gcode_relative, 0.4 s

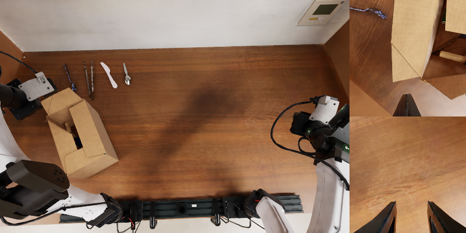R 281 -403 206, 66 -22 -71, -33 -95 -1, 30. L 344 469 240, 30 11 -95, -76 -57 -31, 0. Camera 67 31 793, 36 -2 -93, -3 -100 0

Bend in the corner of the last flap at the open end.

T1 G91 G1 X0.0 Y0.0 Z0.0 A0.0 B0.0 C0.0 S30.0
T2 G91 G1 X0.1 Y-0.1 Z0.2 A-0.1 B-0.2 C0.0 S0.0
